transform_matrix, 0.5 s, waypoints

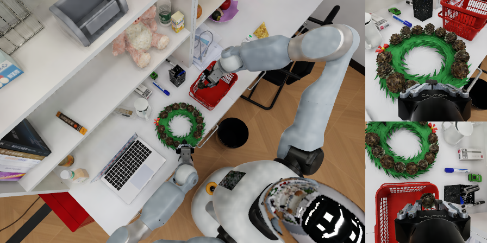R 484 -312 167, 28 18 -94, 96 2 29, 30. L 367 -53 39, 47 -47 -74, -70 -71 0, 0. Camera 223 118 1227, 18 -20 -96, -73 -68 0
right matrix: -0.068 0.957 0.281 0.484 0.983 0.015 0.184 -0.312 0.172 0.289 -0.942 0.167; gripper: 0.030
left matrix: 0.529 -0.705 0.473 0.367 -0.524 -0.709 -0.472 -0.053 0.668 0.002 -0.744 0.039; gripper: 0.000

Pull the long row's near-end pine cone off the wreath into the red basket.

right matrix: -0.065 0.957 0.282 0.485 0.983 0.014 0.181 -0.319 0.170 0.289 -0.942 0.155; gripper: 0.018
left matrix: 0.529 -0.706 0.471 0.366 -0.523 -0.709 -0.473 -0.054 0.668 0.004 -0.744 0.038
